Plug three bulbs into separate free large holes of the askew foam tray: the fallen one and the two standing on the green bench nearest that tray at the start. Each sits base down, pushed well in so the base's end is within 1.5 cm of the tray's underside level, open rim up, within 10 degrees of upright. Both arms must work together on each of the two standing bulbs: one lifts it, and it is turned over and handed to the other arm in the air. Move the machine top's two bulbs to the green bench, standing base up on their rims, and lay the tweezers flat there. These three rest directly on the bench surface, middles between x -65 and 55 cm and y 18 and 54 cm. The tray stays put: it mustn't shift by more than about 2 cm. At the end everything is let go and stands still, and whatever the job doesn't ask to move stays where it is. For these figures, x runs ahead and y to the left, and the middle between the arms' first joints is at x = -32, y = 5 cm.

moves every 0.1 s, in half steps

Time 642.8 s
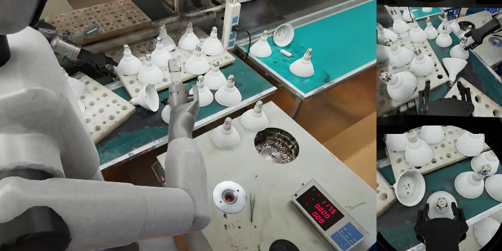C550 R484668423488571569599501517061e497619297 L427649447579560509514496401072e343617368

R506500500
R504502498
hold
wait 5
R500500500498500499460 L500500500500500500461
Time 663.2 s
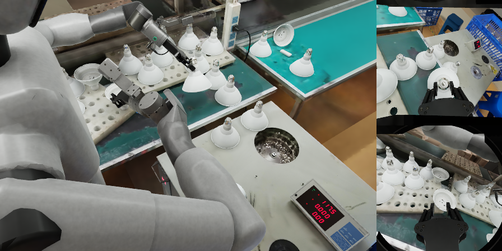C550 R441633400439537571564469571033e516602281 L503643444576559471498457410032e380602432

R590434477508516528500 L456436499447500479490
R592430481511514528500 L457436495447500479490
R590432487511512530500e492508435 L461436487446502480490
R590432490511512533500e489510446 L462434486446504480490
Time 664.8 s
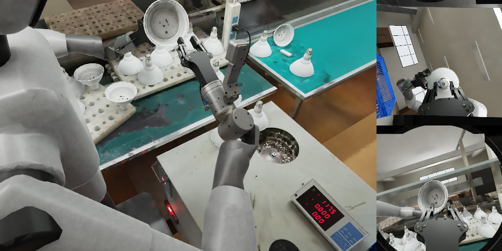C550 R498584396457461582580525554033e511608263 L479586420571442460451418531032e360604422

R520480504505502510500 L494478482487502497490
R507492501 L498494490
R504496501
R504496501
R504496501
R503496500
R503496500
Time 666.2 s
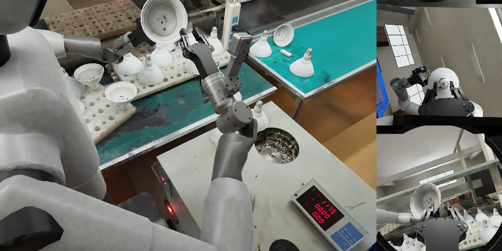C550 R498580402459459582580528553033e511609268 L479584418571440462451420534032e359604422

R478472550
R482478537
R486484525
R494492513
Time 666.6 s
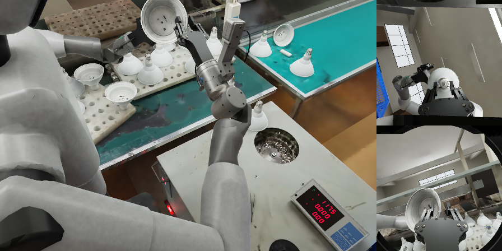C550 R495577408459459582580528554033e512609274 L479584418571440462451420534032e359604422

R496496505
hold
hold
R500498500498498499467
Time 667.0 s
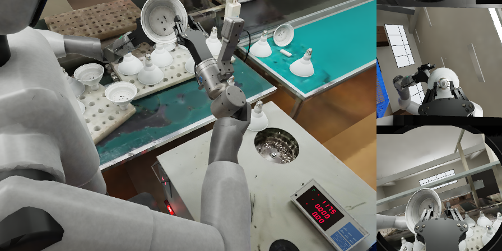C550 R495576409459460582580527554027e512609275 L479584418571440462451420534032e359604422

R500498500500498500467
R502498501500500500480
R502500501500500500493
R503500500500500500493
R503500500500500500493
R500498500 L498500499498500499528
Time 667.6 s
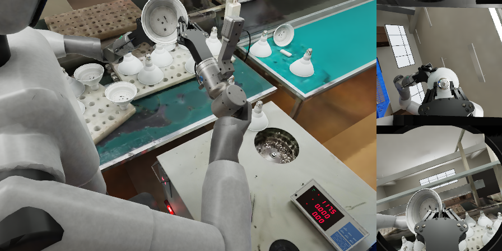C550 R495576409458460582580527554008e512609275 L479584418571440462450420534034e359604421

L498500499498500499528
L482516508500500500523
L465534520500500500507
R478516492491496498493 L472548523509498502500
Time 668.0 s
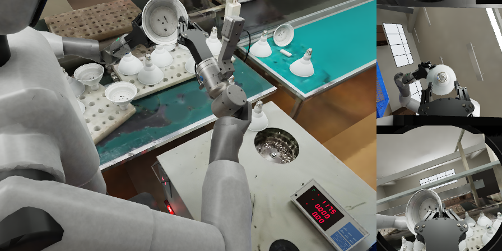C550 R494577409458461582579528554008e513608274 L474588419570440460450420533059e358604420

R456532486480492496493 L486552520516496503500
R434548478471488494493 L512562513533496504500
R421554475468486494493 L536574504547494506500
R411558472467486493493 L550572503553494506500
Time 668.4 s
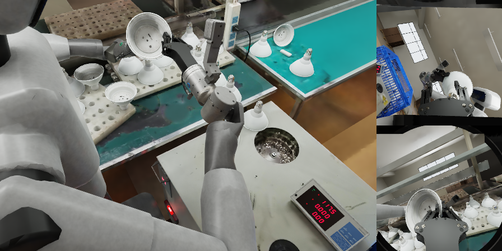C550 R481588405450481585577536553008e514606269 L478603420573457447454412508059e362608421

R406560472465484489493 L555572497557494507500
R403560472466484487493 L558570494559494505500
R404558474468486488493e496506502 L559574490557496507500e540516508
R401560474469486487493e492514512 L559574487556496506500e537518506
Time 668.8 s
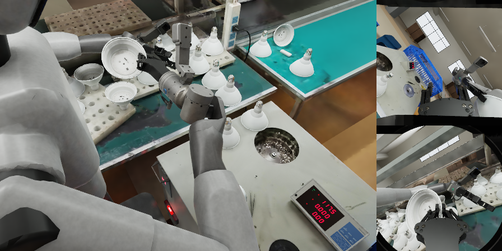C550 R463601400442508581575542550008e515604267 L489620418577487437459415468059e370610424

R399558477471486488493 L559572487556496506500
R393560477472484487493 L557576483556496506500
R393558477473484485493 L557576480556498506500
R393554480476486485493 L555578476554498507500
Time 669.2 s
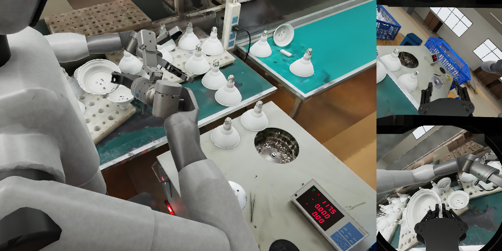C550 R442615396437531571576545547008e514606275 L501637415578518441465434434059e376612425

R392554482477486483493e478526563 L555576476556498506500
R391556480479484482493e469532571 L553578472556498506500
R388556480479486485493 L554578470556498506500e534530485
R395560481480488486493 L553576466553498506500e538534480
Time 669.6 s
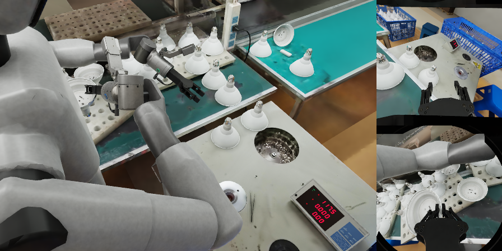C550 R422627392437551559578541547008e508611288 L512655411578546457471466411059e382616423

R405564485483488486493 L553574466550498506500
R437564488488490492493 L542560470540500505500
R461562490494494498493 L533544473530502502500
R484552497 L530540481527500502500
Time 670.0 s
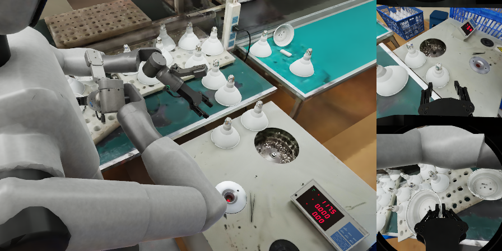C550 R412640391438559552578539548008e503614295 L519668407576559473472492404059e389621421

R487538494 L528542482524500502500
R494520498 L516524487514500502500
R495508496 L505508494
R494500498
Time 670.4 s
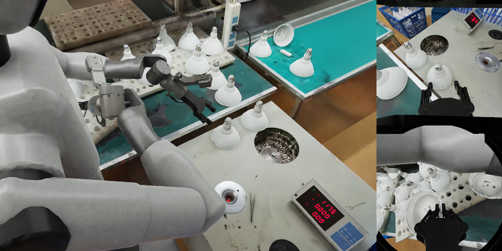C550 R411644391438559552578540548008e503615295 L522672405576562478473500404059e392622419

R494500498 L504498498
R494500498 L504498498
R495500496
hold
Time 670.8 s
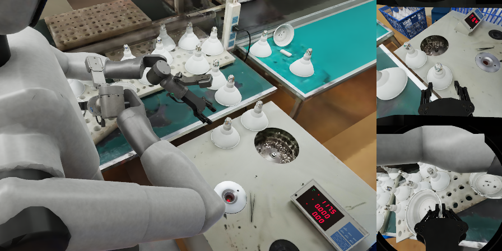C550 R411644391438559552578540548008e503615295 L522672405576562479473500404059e393622419

hold
hold
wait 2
R502514501 L516512500
R502528501500500503493 L530522502
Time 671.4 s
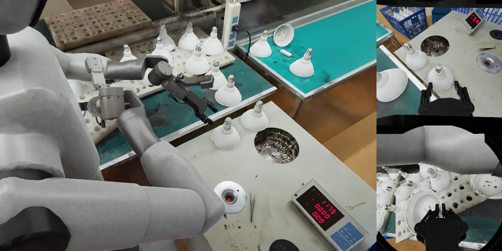C550 R411644391437558552578540549008e503615295 L524673405576562479473501404059e394623419

R503546500 L544536498
R504556498 L552542497
R503554497 L548538493
R501548498 L539532494
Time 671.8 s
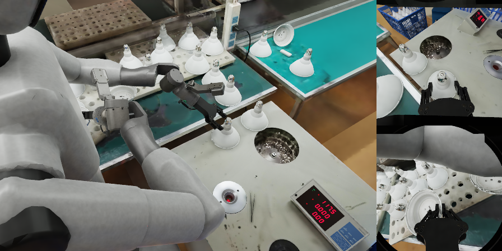C550 R411654391437557552577541549008e502616293 L534681404576561479473501404059e405625415

R500538500 L526524494
R504536501 L518516494
R503524500 L508508497
R503518500e492510494
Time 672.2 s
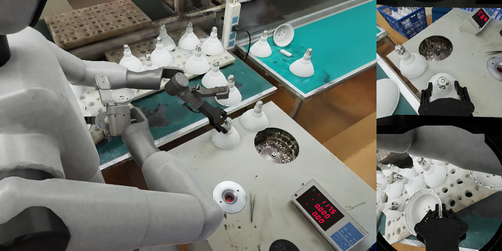C550 R411660391437557552577541549008e502617292 L537683403576562479473500404059e409626414

R501510498e492510494
R501510498
R503506500
R503506500
R503506500
R503504500
R503504500
R503504500
R503504500
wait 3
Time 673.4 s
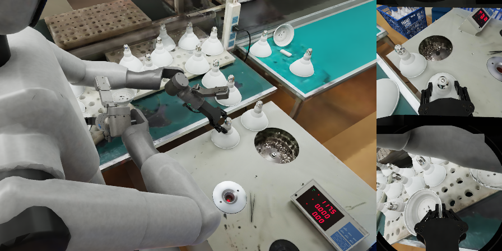C550 R411661391437557552577541548008e501618291 L537683403576562479473500404059e409626414

R501502498499500502531 L500500500500500500460
R501500498499500502531 L500500500500500500460
R513470498502500501523 L500500500500500500460
R525446495502500501506 L500500500500500500468
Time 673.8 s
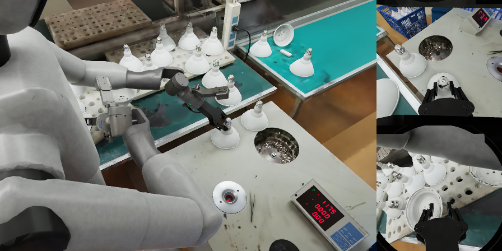C550 R413659389436558551577542548037e502617290 L537683403576562479473500404032e409626414

R541442498 L505490491500500500468
R542448497 L511480481500500500468
R569474480500506494500 L514456478
R595494466497512492500 L511436481
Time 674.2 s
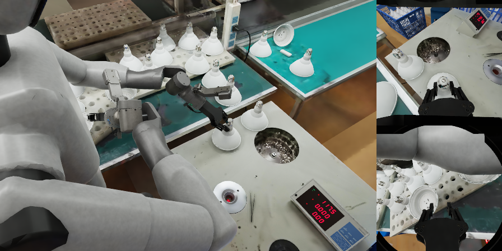C550 R424652386439560552579541545037e507613283 L538679400575563478472500404032e409626414

R613516454495516490500e527482410 L503430490
R617526450495516488500e521480405 L495434496
R615534446493518489500 L466430500500506497490
R612534446493518489500 L440426499500510497490
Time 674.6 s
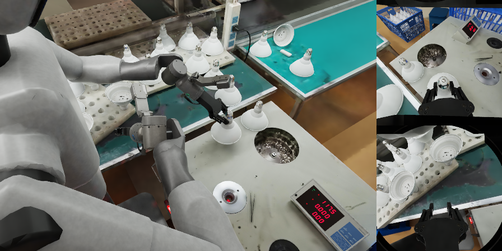C550 R449659375452568556588535533037e512608265 L534665398575562476470500405032e404623417

R614534447493518489500 L423438510501510498490e430482530
R615530448495516488500 L417446514500512500490e424476527
R619530449495516488500 L407468531500510500490
R618532448495516488500e492470433 L401480545501510498490
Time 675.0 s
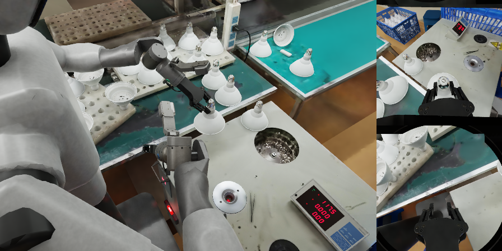C550 R472667364465574557594528521037e513600250 L516656402573561469461500408032e389617423

R621534448495518488500e487474439 L399500553502510501490
R615536446493518489500 L405510556502508501490
R615538446493518489500 L415518554502506501490
R616536447493518489500 L423520550502506501490
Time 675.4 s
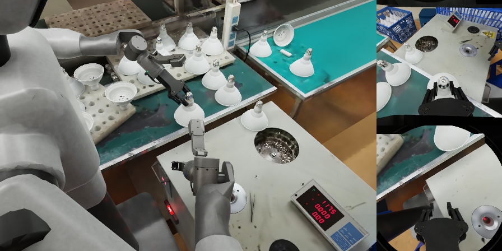C550 R497675352479580557598521508037e511595239 L498658412571561465455500411032e372606428

R618534448493518489500 L437526543e456470499
R621532448495518488500 L446530538502504501490e465482494
R621532448493518486500 L466534521
R618532448493516486500e490500487 L481538516
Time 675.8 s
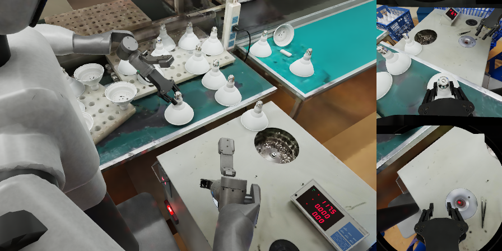C550 R521683341493584554599511495037e510591235 L489664418570562463453501412032e366602427

R614530453495516488500e492504491 L492530503
R607534452495518490500 L497524500
R583528461497512492500 L500510500
R566520469498508493500
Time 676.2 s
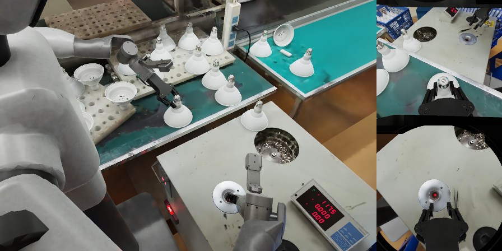C550 R541689331505586550599503484037e509592234 L488668419570562463453500412032e366603426

R556516477498508496500
R556516477498508496500
R533506492501504496500
R512498505
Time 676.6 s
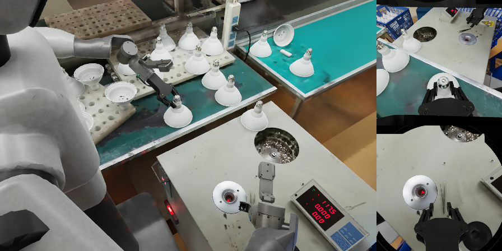C550 R550693326510587548598500480037e509592235 L488668419570562463453500412032e366603426

R499494510
R499494507
R499494507
R499494507
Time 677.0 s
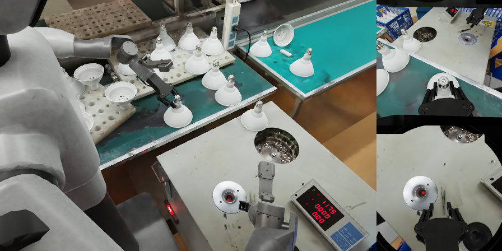C550 R550693327510587549598500480037e509592235 L488668419570562463453500412032e366603426

R500496506
R502496504
R502498504
R502498501
R502498501
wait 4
R506510500500500500491 L500500500500500500528
R510520501500500500491 L500500500500500500528
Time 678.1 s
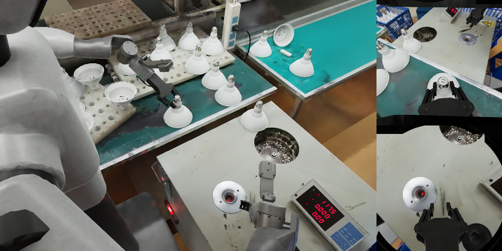C550 R551693328510586550598500480033e509593236 L488668419570562463453500412044e366603427

R510526501500500500494 L496474502500500500524
R507526498 L490450505500500500507
R504528495 L494448508
R501530496 L498458506502498501500
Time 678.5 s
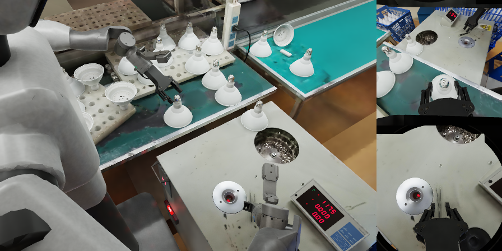C550 R554697328511586550598500480029e510595238 L487659420570561464454500411059e365599428

R495530496 L534472503500488500500
R494528495 L571484503500478497500
R491526495 L605496495498472493500
R491524495 L621506493498468493500
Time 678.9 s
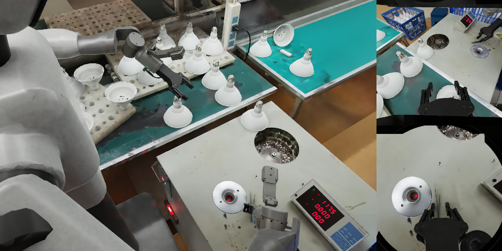C550 R554700328511586550598500480029e510597240 L503657422577560477471501404059e374609425

R490522497 L626518492498468493500e600602451
R491520495 L626524494498468493500e606592441
R491516495 L624532493495468493500
R491512495 L623536492497468495500
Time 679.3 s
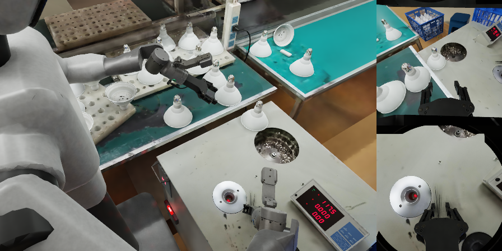C550 R555702328511586550598500480029e510598241 L529662423583556497495502400059e395626414

R490508497 L617542492498470496500
R491508495 L616544491497472497500
R493506496 L595540494497476497500
R494504498 L577532492498480496500e582506444
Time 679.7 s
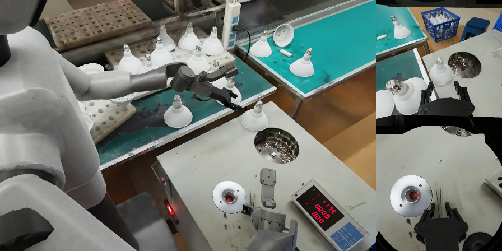C550 R554703328510586550598500480029e510598241 L550670422584553513515501401059e415631402

R497504497 L558528497498484499500e565500455
R497504497 L549524495497486500500
R497504497 L527512502500492500500
R497504497 L508504497
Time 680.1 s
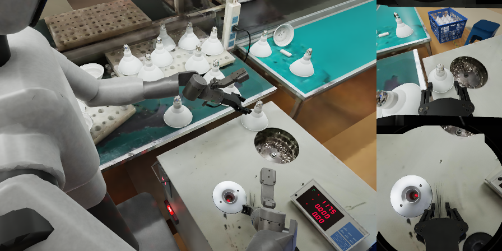C550 R554703328510586550598500480029e510598241 L558674422583553519523499403059e425631396

R497504497
R497504497
R497504497
R497504497
R497504497
R497504497
R497502497497500500471 L515512505
R497500497497500500471 L528520511
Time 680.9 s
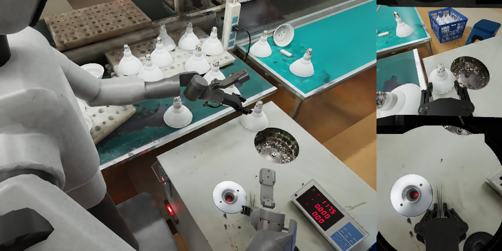C550 R553703327510587549598500480012e510598241 L560675423583553520523500403059e427630395

R500498500500500500484 L544526514
R502496501500500500493 L552530516
R500484500500500500493 L548528512
R497470503500500500493 L539524510
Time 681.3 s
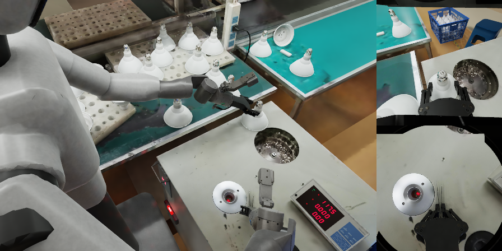C550 R551702327509587548598501480008e510597240 L569681426583553519523499403059e439623395

R499454507 L529516506
R504440511 L519510506
R505446510 L510504503
R506458508
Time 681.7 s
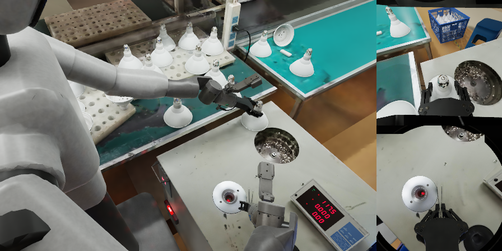C550 R550695328509587548598501480008e510594237 L572683427582553520523500403059e445617394

R508474506
R510484506
R510488503
R510488503
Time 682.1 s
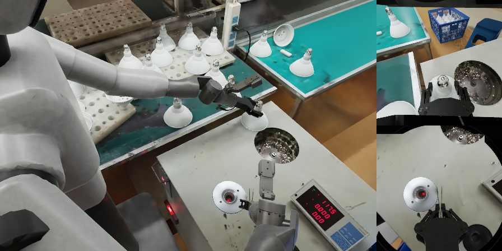C550 R550693328509587549598501480008e510593236 L572683427583553519523500403059e446617394

R507492504
R503496503
hold
hold
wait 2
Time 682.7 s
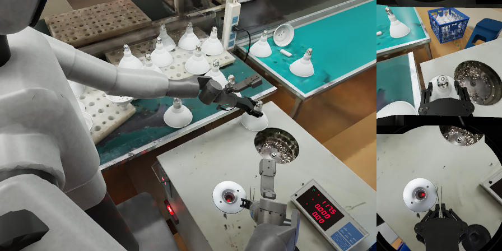C550 R551692328510587549598500480008e510593236 L572683426583553519523500403059e446617394

R477494517 L500500500500500500460
R456488536501500498493 L500500500500500500460
R434486549504498498493 L500500500500500500460
R422490549503496500493 L500500500500500500468
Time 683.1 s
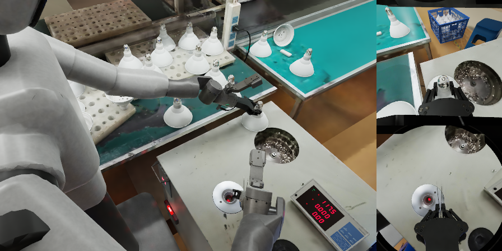C550 R543688336512586550598498480008e509594237 L572683426583553519523500403032e445617394

R408488558 L506486487500500500468
R400484567501496498493 L514470475500500500468
R392484574 L514446475
R392488571502496501493e484556531 L508430481
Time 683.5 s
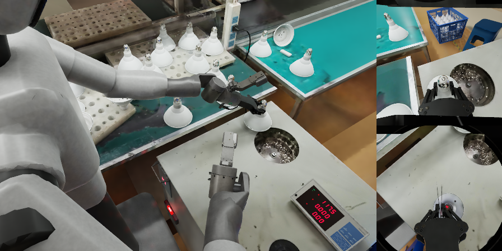C550 R526684349514585550598495481008e509600241 L574676422582554519523500403032e443619394

R394488572504496501493e480562538 L482428487497502503490e458522530
R394488572 L458430488495504506490e446526538
R392490571500496503493 L428432486494508510490
R395490574 L409432477488508514490
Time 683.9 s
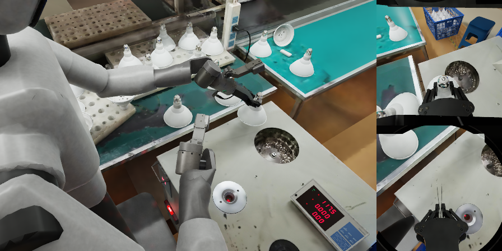C550 R507681364514585551598495482008e505612251 L563663418578561513519496402032e432624400

R394494572502496504493 L390434496490508512490
R394494572502496504493 L380440505491510511490
R395498571499496504493 L372460533495510506490
R394500572500496506493 L375472551498510499490
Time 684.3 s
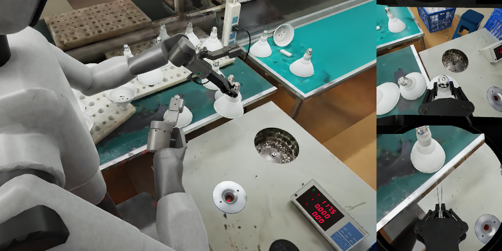C550 R487679380512584552599495484008e498623267 L539652420575566502511491401032e414628408

R398502568499498507493e463532584 L377498576504508495490
R397506565496498507493e466522586 L385512586506508490490
R416504562 L394526593509506489490
R424502559500496503493 L404534594510506488490e381452535
